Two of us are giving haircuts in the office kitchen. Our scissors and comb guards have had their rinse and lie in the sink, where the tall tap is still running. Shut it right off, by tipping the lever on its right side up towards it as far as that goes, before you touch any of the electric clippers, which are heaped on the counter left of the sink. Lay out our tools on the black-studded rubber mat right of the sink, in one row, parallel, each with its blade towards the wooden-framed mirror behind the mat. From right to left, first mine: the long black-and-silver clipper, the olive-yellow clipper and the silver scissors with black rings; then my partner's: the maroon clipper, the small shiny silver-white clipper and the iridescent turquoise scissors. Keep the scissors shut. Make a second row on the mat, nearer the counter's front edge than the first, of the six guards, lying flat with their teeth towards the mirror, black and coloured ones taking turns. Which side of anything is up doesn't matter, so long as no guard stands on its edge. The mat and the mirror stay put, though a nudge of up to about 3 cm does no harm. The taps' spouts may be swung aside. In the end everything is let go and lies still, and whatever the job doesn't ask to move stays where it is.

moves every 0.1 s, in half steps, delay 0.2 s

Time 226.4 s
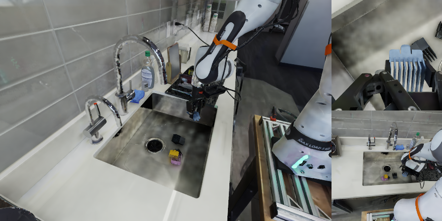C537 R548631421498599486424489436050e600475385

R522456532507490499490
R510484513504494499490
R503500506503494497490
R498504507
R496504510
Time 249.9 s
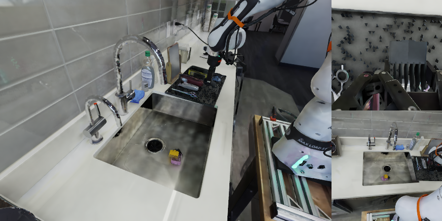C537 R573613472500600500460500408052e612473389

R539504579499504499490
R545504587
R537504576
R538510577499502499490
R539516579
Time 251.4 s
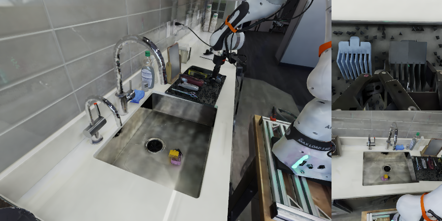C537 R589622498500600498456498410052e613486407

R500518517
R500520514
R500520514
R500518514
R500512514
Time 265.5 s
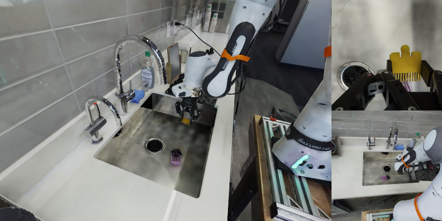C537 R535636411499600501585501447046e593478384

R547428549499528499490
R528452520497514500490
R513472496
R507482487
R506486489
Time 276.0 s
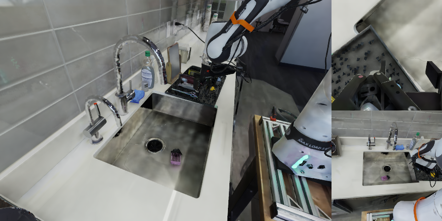C537 R555614437499600501410499456063e609466373

R459532434500538500500
R459534437500536500500
R455538433499534499500
R452544432497532500500
R452548430497532500500
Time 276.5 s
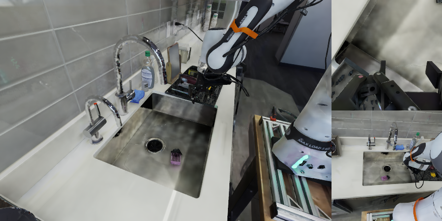C537 R549618423499600501402499478063e606467371

R460540447500526500500
R459542445500524500500
R456542442499522499500
R455546435499522499500
R462540448499518499500
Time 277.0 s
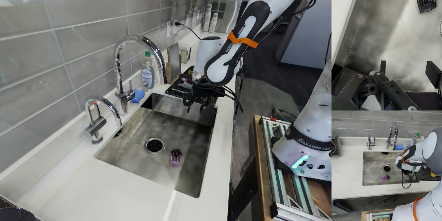C537 R542624410499600501400499496063e600469369

R459544448499516499505
R456546445499516499505
R450550437499518499500
R456544451499514499500
R452546449499512499500
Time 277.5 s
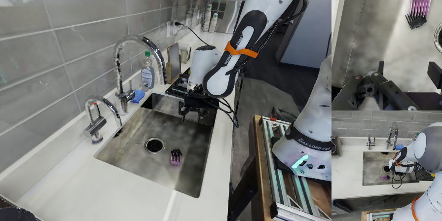C537 R537630398499600501400499507068e594471368

R447548448499512499500
R445552442499512499500
R452546452499512499500
R454546458499510499500
R458542468500510500500
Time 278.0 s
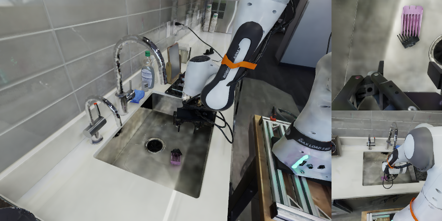C537 R530636386500600501401500513068e586475364

R461538474500508500500
R465534475499508499500
R468532478499506499500
R471528484
R472526488
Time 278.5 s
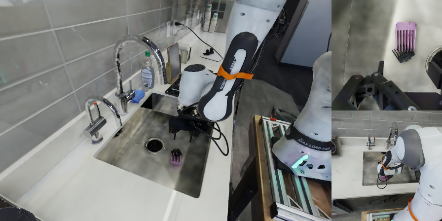C537 R526640378500600501401500517068e581478361

R473526490499506499500
R475524488
R475524488
R478522491
R482520495
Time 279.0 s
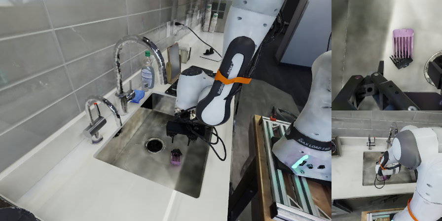C537 R524642375500600500402500519068e578480360

R483518500
R486518503
R484516504
R486516503
R486514503
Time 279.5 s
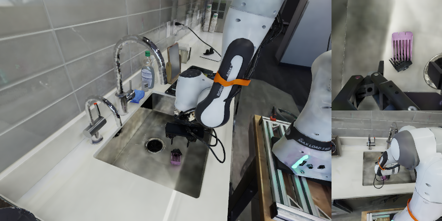C537 R523643374501600500402501519068e577481359

R490512501
R496508501
hold
hold
R503494500
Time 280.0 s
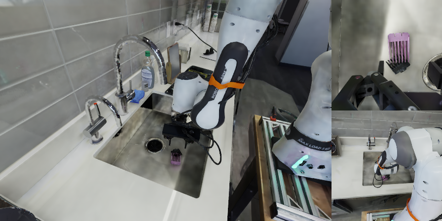C537 R521645374501600500402501521068e575483359

R503494500
R503494500
R503494500
R501494499
R503494497
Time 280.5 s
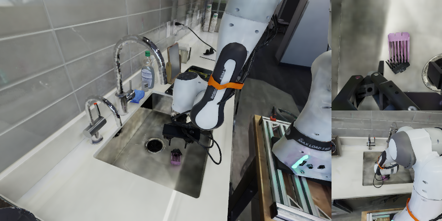C537 R521646374501600500402501520068e574483360

R503494497
R503520497499496501500
R502546496499492501500
R502574496499488501500
R497598494499488501500
R492604497499492501500
R487602498
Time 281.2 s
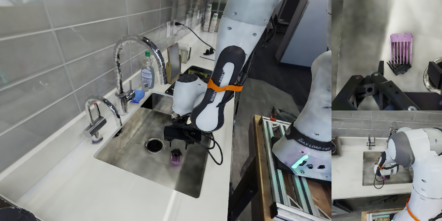C537 R522649374501600500401501516068e572485360

R486596500
R484590498
R486578497
R487566495
R487556495
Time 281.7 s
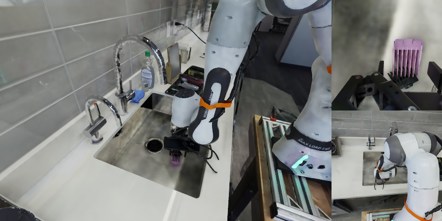C537 R523663374503600501401503513068e564496362

R487548495
R489536494
R492528494
R492522494
R492518494
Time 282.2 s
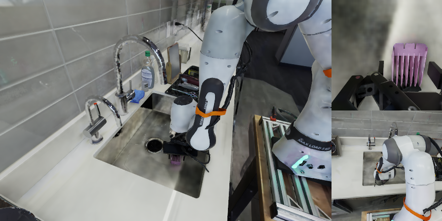C537 R522670375503600501401503513068e560502363

R493516493497500506460
R494516494497500506460
R497516494498500504460
R499514499499500501460
R499506499500500500460
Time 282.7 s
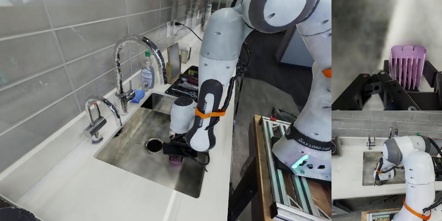C537 R521671374501600500401501513050e559504363

R499506499500500500460
R499506499500500500460
R499506499
R499506499
R499506499
R499506499
R500478500
R500450500
R510418516
R522386532500496500490
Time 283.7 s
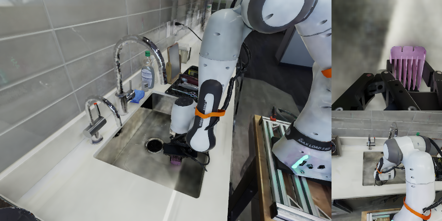C537 R521671374501600500401501513047e560503364

R550366561499492499490
R574358587499490496490
R573386571499492496490
R582390574500488494490
R585392574500482494490
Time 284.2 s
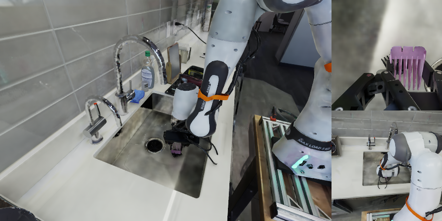C537 R522657383498600500401498510047e568493368

R589386581500476494490
R593376594500472494490
R576400565500480497490
R578398564500476497490
R579398563500470497490
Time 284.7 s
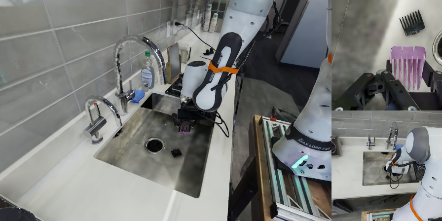C537 R532642401499600500400499499047e582481374

R582394571499464496490
R583388578500462497490
R568412551500472497490
R551438518502484496490
R533464488502490496490
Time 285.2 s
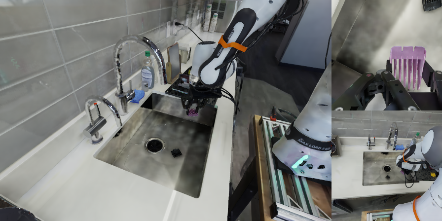C537 R542628417499600499402499481047e597472375

R525478476500494494490
R523484478
R523482484
R519482488
R514484492
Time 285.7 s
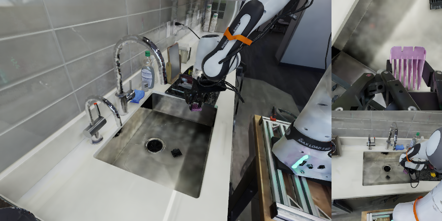C537 R545624419500600499403500476047e602469373

R507488496
R504494499
hold
R500504503
R497506503
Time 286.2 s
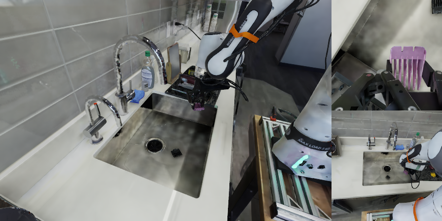C537 R547621417501600500403501475047e605467371

R497506503
R496506501
R496506501
R497506503
R497506503
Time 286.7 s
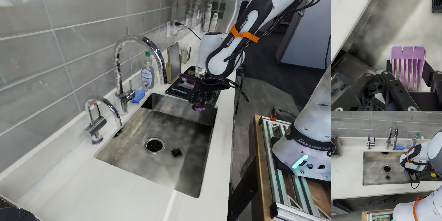C537 R547621417501600500403501476047e605467371

R497506503
R496504504
R494502506
R494500506
R496500504
R497500503
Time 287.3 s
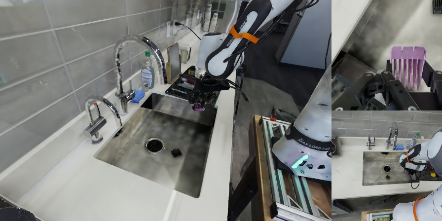C537 R548621417501600500403501476047e604467371

hold
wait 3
R510488516497488497490
R519474529496476493490
R531460547490464487490
R544448560488456481490
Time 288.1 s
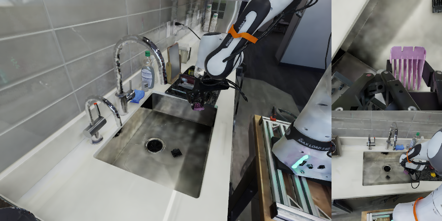C537 R547621418501600500403501474047e604468371

R548446568485450481490
R549448566483448483490
R550462563481446483490
R548472562479446481490
R547486560478446483490
